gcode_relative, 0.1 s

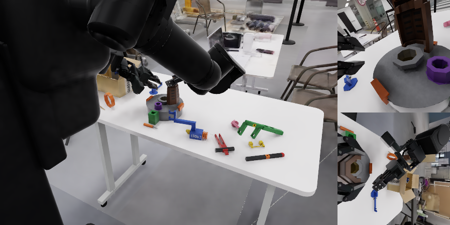R 509 18 166, -10 86 -50, 99 13 2, 60. L 559 137 101, 73 -36 -58, -33 55 -76, 23. Camera -345 -555 631, 70 48 -52, 56 -83 -1

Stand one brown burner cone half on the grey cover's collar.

T1 G91 G1 X0.1 Y0.0 Z-0.3 A0.0 B0.0 C0.0 S19.0
T2 G91 G1 X0.0 Y0.0 Z0.0 A0.0 B0.0 C0.0 S22.3
